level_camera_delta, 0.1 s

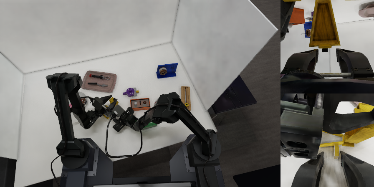R -157 922 340, -67 58 47, 58 0 82, 27. L -166 843 415, 59 19 78, -79 -4 61, 34. Camera 942, -1 88 47, 100 1 0

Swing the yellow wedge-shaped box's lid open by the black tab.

R507501513500504500501 L492503487498500500501
